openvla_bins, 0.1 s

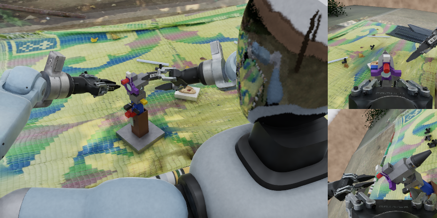R -45 -81 980, -90 13 42, 44 26 86, 87. L -153 -76 977, 64 -7 77, 70 47 -54, 22. Camera 883, 0 -75 -66

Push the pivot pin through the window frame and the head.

127 126 126 139 136 122 216 127 130 128 128 127 127 54
